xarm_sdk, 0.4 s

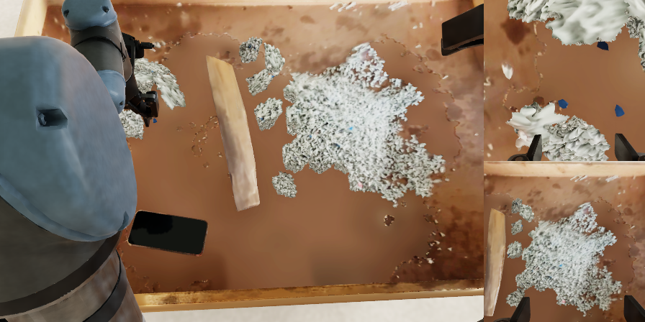R 380 -307 433, 49 0 -87, 1 -100 1, 88. L 558 195 30, 0 1 -100, -9 -100 -1, 70. Camera 67 6 767, 46 -6 -89, -7 -100 3
right.set_servo_cartesian([379.7, -307.2, 432.9, 179.2, -29.1, 1.2])
right.set_gripper_position(849)
left.set_servo_cartesian([558.4, 194.6, 30.2, -179.6, -0.1, -4.9])
left.set_gripper_position(683)

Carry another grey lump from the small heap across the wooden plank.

right.set_gripper_position(850)
left.set_servo_cartesian([557.8, 194.7, 21.8, -179.7, 0.0, -4.9])
left.set_gripper_position(678)
